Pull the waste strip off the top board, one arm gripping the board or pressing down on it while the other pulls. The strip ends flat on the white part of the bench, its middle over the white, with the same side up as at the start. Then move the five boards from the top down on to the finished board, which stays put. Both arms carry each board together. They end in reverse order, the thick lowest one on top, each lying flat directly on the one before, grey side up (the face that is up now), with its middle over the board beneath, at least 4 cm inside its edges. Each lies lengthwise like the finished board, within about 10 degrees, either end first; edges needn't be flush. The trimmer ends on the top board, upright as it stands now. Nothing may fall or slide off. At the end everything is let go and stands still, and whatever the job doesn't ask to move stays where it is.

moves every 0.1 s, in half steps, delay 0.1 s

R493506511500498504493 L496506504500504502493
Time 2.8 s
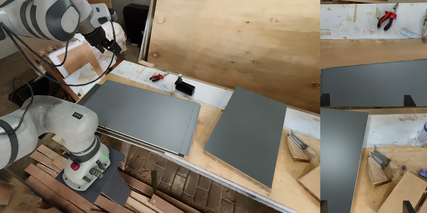C550 R653593306522588543589501454088e574545179 L439594411518589542589503455087e390544270

R486512523501498508493 L494510505498506502493
R472524552502494518487 L487522515498512504488
R464530569504492522493 L482530521498518506493
R450540588503490530487 L476540526495524508487
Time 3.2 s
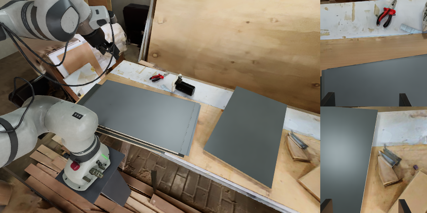C550 R648597315510589545590511458073e581540183 L436598413519590539585504448074e389541273

R444544596505490535493 L474544528493528509492
R436548597505488537486 L471544530493528509488
R434548595505488537492 L473542530495528510493
R427550586505488539486 L472542528495526510488
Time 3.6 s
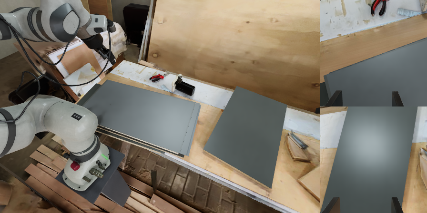C550 R634608334483587547587535465058e599528197 L430608418520593531572508431059e388535283

R423550582507488541492 L471542530495526510493
R416552569507488541485 L471542532495528510488
R412552563509486541492 L473542530493528509493
R405552550509486541486 L472544528493528509488
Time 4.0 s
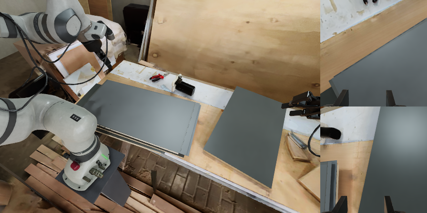C550 R616619348454576547575561474042e613521215 L424617424518596523556509417044e387528294

R402552542507488541492 L471542530495526510493
R396552525505488539486 L471544532495526508485
R394550519507488539493 L471544530495528510491
R393552507507490539488 L471544532493528509485
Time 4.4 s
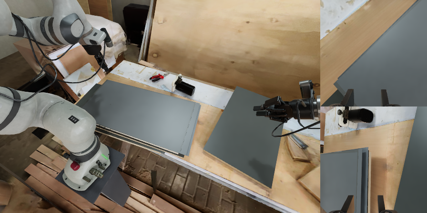C550 R593630353430557543555581482026e615520236 L418626429515598515537509407029e389524307

R394550501507490537493 L471544530493526509493
R392550493507490535488 L471544530495526510487
R392548491507490535494 L473544530495528510493
R402552492505492531500 L473544530495528510488
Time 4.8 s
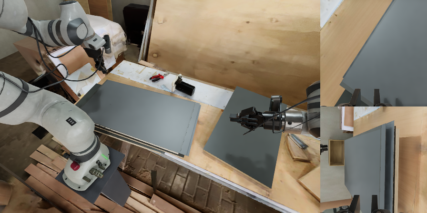C550 R570640351414534539532594490013e603523259 L412636435510599508516507402015e393520321

R408554496504492524500 L471544532493526509493
R423556508503496514500 L471544530493526507488
R433560512501498510500 L471544530495528508493
R451556516 L476538528495524508495
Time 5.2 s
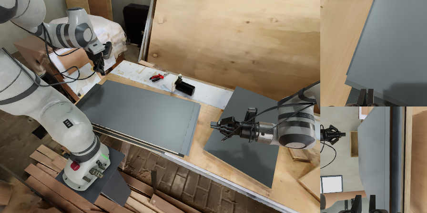C550 R552653351409522536520598492013e589532277 L405645440504600503495503400000e400519334

R460552517 L480534524495520508500
R477532516 L486522519498514506500
R483520511 L489516511500508502500
R496508506 L496506504
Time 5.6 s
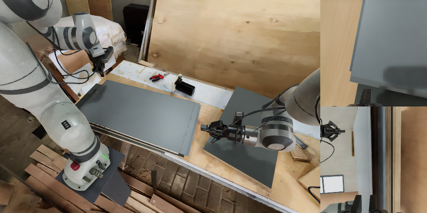C550 R546661354409521535519598492013e584538285 L402650444500600500484500401000e407520343

R498504502
hold
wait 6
R496502502 L511508493497500490500
R492502503 L519514486496500480500
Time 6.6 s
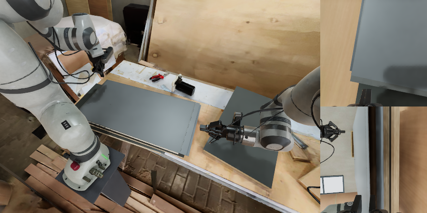C550 R545661354409521536519598492013e583539286 L403651444503600500484500401000e408520344

R485506507 L534526473493500463500
R481508508 L545532466492500453500
R477510510 L545534470494502453500
R477508508 L536532479495500461500
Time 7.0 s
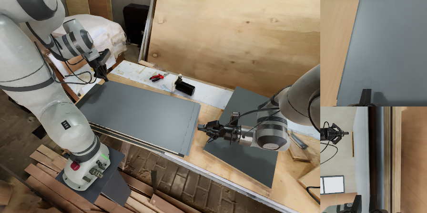C550 R541662355409520536519598492013e582540286 L412658437535593494484500401000e411521348

R481508508 L521524490496500478500
R483506509 L506520497499502492500
R485506509 L504514500
R483506509 L504512498
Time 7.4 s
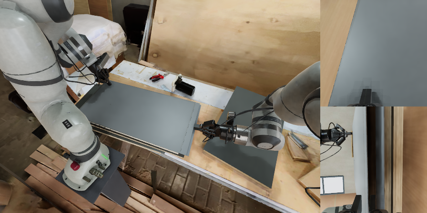C550 R538663357409520536519598493013e580541287 L414662436541591493483500401000e415523353

R483506507 L498512500
R483506507 L500512500
R488504505 L500516498
R492504505 L500518496
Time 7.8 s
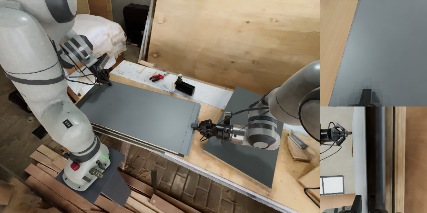C550 R535664358409521536519598493013e579541287 L414662436542590493484500401000e416523355

R496504504 L498518496
R498502504 L498518496
R500502502 L498518496
L498518496
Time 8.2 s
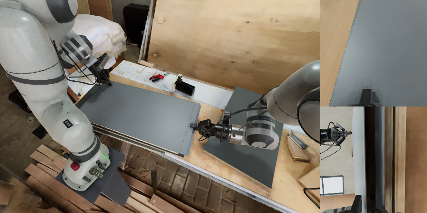C550 R535664358409521536519598492013e579542287 L414662436543590493484500401000e416523355

L498518496
L498518496
L498518496
L498518496
R500500500502500500487 L498518496
R500500500502500500487 L498518496
R500500500500500500489 L498518496
L498518496
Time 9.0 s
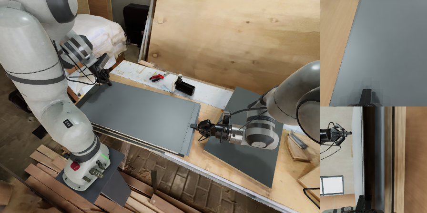C550 R535664358409520536519598493003e579542287 L414662436543590493484500401000e416523355

L498518496
R496500502 L498518496
R496500502 L498518496
R496500502 L498518496
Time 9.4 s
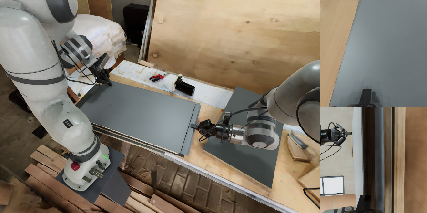C550 R535664358409520536519598492002e579542287 L414662436543590493484500401000e416523355

R496500502 L498518496
R496500502 L498518496
R496500502 L498518496
R496500502 L498518496
R496500502 L498518496
R498500500 L498518496
R502500498 L498518496
R510496495 L498518496
R519494492 L498518496
R539480485 L498518496
R550468478 L498518496
R546466480 L498518496
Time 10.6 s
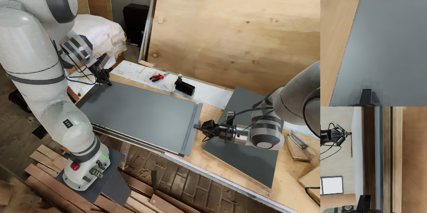C550 R542661356409521536520598492002e582539286 L414662436543590493484500401000e416523355

R534474483 L498518496
R513490491 L498518496
R504496494 L498518496
R498498496 L498518496
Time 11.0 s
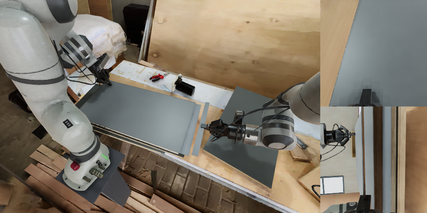C550 R546658354409521536519598492002e586536283 L414662436543590493484500401000e416523355

L498518496
L498518496
L498518496
L498518496
L498518496
L498518496
L498518496
R507496517498504498498 L498510496
R515494533496508496498 L498502496
R530488571493516489498 L498488496500502504514
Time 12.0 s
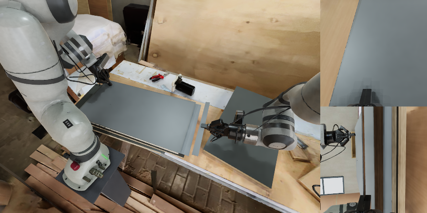C550 R548657357410522538521597491002e587535282 L414662436542590493483500401000e416523354

R538484594489524487498 L496474498500504504508
R543480612485528485498 L496472502502510504514
R541480610485528485498 L494482503503516506506
R543482612485528483498 L494496505503518508516
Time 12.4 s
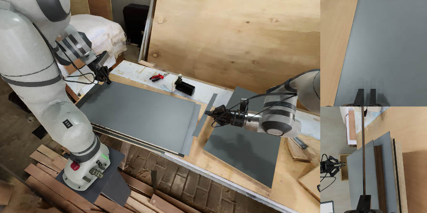C550 R558653381424537553528593476002e587533279 L413658438537592492475501403019e414522352

R543482612485528483498 L493498509503518508509
R543482612485528485498 L489500509503520508516
R543484614487528485498 L491500509505520510509
R545490614487526485498 L491500509505520510516
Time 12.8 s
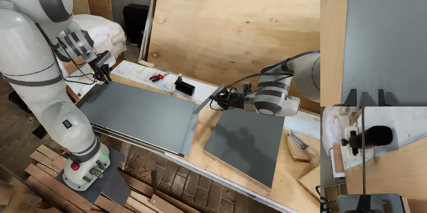C550 R569648404441551563532586461002e585536282 L411658440529595490460503408038e415522353

R543492614485526485498 L491498509505520508509
R543498614487524487498 L491498509503520508516
R545506614489520489498 L489498509503520510509
R541524604491516491498 L491500511503520510516
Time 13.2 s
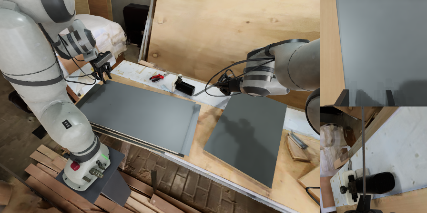C550 R577648425455560566533580450002e581544289 L409658442523597490448503414055e416523353

R538532594493514491498 L491500511505520508509
R517558558494510496498 L489500509505520508517
R505576533496506498498 L491498509505520508510
R503592510 L491498509503520510517
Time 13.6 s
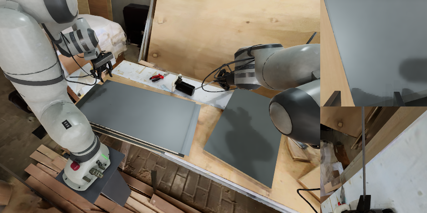C550 R582659437463565566532576443002e580557300 L407658445515598491436503423075e417523354

R501592510 L491498509503520510509
R498586506 L491500509505518508512
R498580506 L491500509505518508500
R496552506 L492500505503514506500
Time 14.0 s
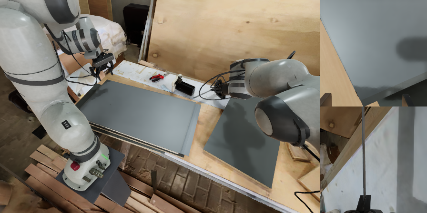C550 R583680438463565566532576443002e580568306 L405657447507600493425500434089e418523354

R496534504 L496498504502508504500
R498514504
R498508504
R498504504
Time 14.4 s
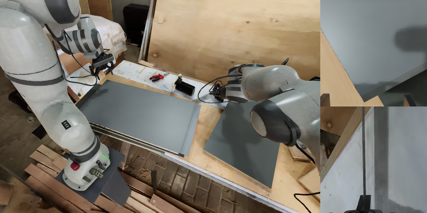C550 R583683438463565566532576443002e580571308 L405657448505600493423500436089e418523354

R496502502
hold
hold
hold
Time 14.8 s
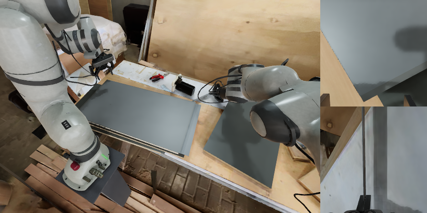C550 R583683438463565567532576444002e580571308 L405657448505600493423500436089e418523354

hold
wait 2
R500500500500500500514
R500498500500500500512 L502500498500502500500
R502496498500500500511 L500500500500506500500
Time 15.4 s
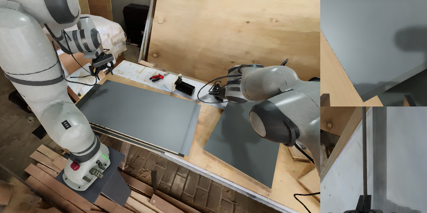C550 R582683438463565567532576444013e580571308 L405657447505600493423500436089e418523354

R502496496 L500500500500510500500
R505494488 L500500500500510500500
R507496483 L500500500500510500500
R512490475 L500500500500510500500
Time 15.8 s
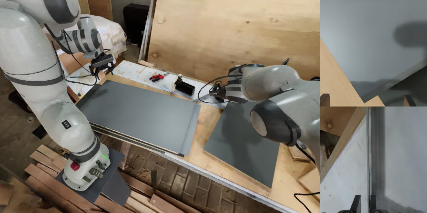C550 R584682437464565567532576443015e581569307 L405657447505600493418500442089e418523354

R515486469 L498500502500510500500
R519462463 L500500502500512500500
R519444461 L500500502500512500500
R506432446500492496516 L500500500500510500500
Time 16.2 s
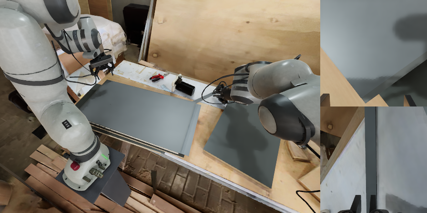C550 R588676431464564567531577444015e582561303 L405657447504600493414500449089e417523354

R494436431499484492516 L500500500500508500500e490500501
R470448407495474484530 L500500500498506500500
R455456396494466477520 L498498502500504500500
R445464385492462475532
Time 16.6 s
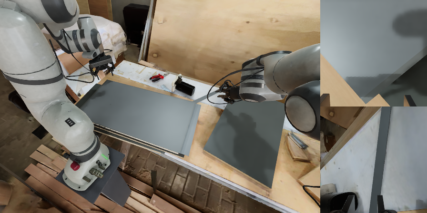C550 R581663411460571558554569452041e583543289 L405657447504600492412500453089e416523354

R445464385492460473527
R450464383492460473534
R448464383492462473524
R446468383492462473524
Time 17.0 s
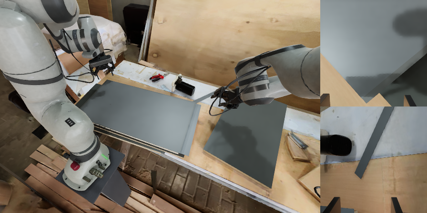C550 R571656391460580544576556467073e585531275 L405657447504600492412500453089e416523354

R445468385492460473515
R439480391492462473507
R430490396492464473500
R420506403492464473500 Le488500501
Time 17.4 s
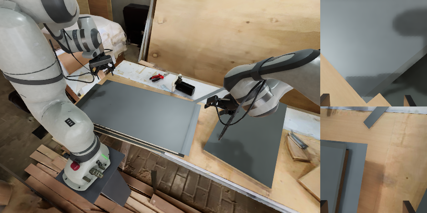C550 R557652368465589529592539490088e589523261 L405657447504600492412500453089e416523354

R415510409494464473500 Le488500501
R417512413494464473500
R415512411494464473500
R413510410494464473500 L504502498
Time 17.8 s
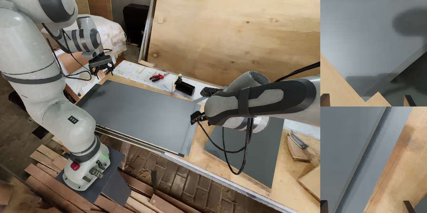C550 R537655349477596517596521517088e588521254 L405657447503600492411500453089e415523354

R415510413494466473500
R421510417494468473500
R424510423496468476500
R444508447498476482500
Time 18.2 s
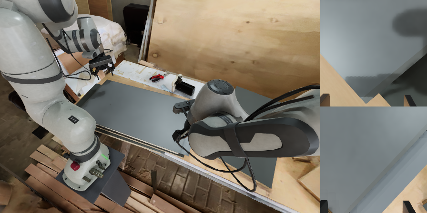C550 R517657329492599509590503543088e585522252 L405657447504600492412500453089e415523354

R465506465497486488500
R493502489499494494500
hold
R504502500
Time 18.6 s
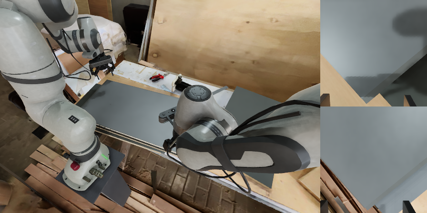C550 R514657327495600508588501547088e582522252 L405657447504600492412500453089e415523354

R504502498
hold
hold
hold
hold
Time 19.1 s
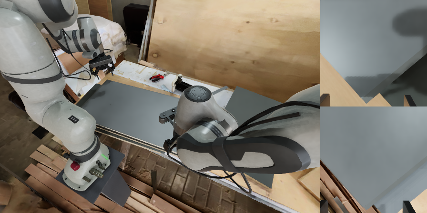C550 R515658326496600508588500547088e581523253 L405658447504600492412500453089e416524355

R504522500 L502520498
R506544501 L502542498
R504556500 L502558500
R498552500 L502554502
R494530503500500500488 L504532498500500498488
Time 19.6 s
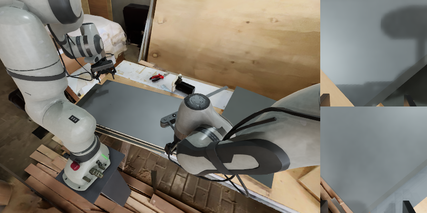C550 R516668326496600508588500547087e577525256 L405667447503600492412499453087e418525359

R493518507500500500488 L504518494500500498488
R493504511498498500490 L503506490500498498491
R495502514 L503502486
R495500514 L505500486e481494490
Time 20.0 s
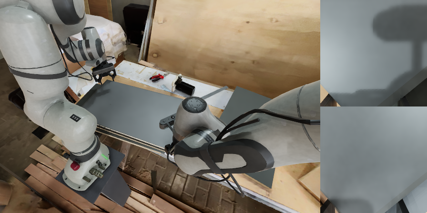C550 R515669328497600507588500548076e574526257 L406669445504600492412500452076e417526360

R493502511 L507500489e481496492
R491500513502500502500 L505502486
R491498515 L509504485496500500500
R488496519504500502500 L512506481
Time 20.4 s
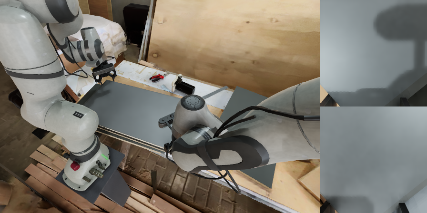C550 R514669329496600507588500548076e574526258 L407669444504600493412500452076e415525359

R486494521 L514506479494500498500
R484492525506500504500 L516506475492500497500
R479490530508500505500 L521508470492500495500
R477490532507500507460 L523508468490500495460
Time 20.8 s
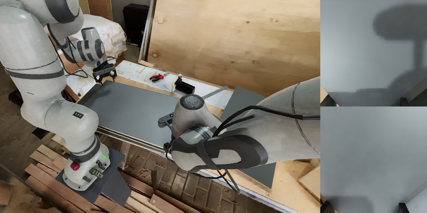C550 R514669329497600507588500548076e574526258 L407669444504600492412500452076e415525359

R475488534509500507460 L525508466490500495460
R473484538509500507460 L527506464490500495460e489496491
R471482540509500509490 L529504464490500495490e487496491
R468476542509500509490 L529500464490500495490
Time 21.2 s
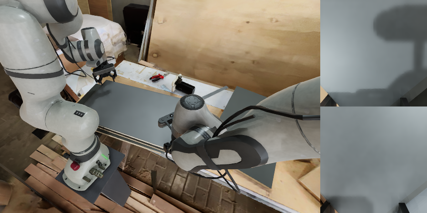C550 R514669329496600507588500548076e574526258 L407669444504600492412500452076e414525359

R466472541511500509490 L531496464490502495490
R467464539511500509490 L531488466490502495490
R467456539509500509490 L531480466490502495490
R467446537509500509490 L531472464490502495490
